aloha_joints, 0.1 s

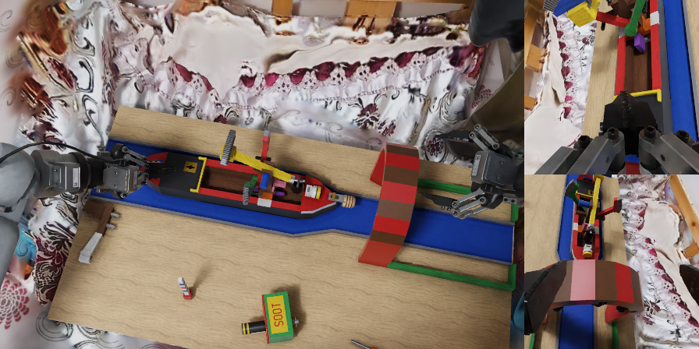R joints 79 15 -112 105 59 -5 -44, 501 -185 440, 41 70 -59, 91 -23 35, 90. L joints 19 -30 13 -79 -21 -19 62, 560 235 272, 32 -74 -59, -86 3 -51, 0. Camera 106 59 1290, 40 1 -92, 3 -100 0
[0.340, -0.521, 0.228, -1.374, -0.361, -0.326, 1.090, 0.00, 1.376, 0.262, -1.958, 1.835, 1.038, -0.090, -0.775, 0.89]

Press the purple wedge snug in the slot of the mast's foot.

[0.330, -0.561, 0.249, -1.378, -0.282, -0.386, 1.072, 0.00, 1.398, 0.231, -1.957, 1.842, 1.021, -0.088, -0.784, 0.90]
